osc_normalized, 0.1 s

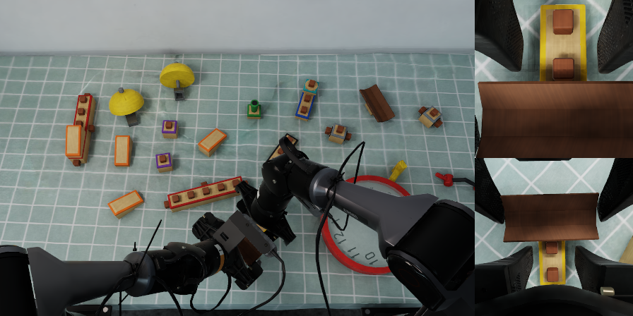R 201 -37 32, -16 20 -97, 75 66 1, 48. L 164 0 36, 34 -36 -87, -74 -67 -1, 99. Camera -7 -3 852, 40 0 -92, 1 -100 0

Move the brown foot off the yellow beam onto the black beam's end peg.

[0.000, 0.000, 0.000, 0.000, 0.000, 0.000, 0.03, 0.000, 0.000, 0.000, 0.000, 0.000, 0.000, -1.00]
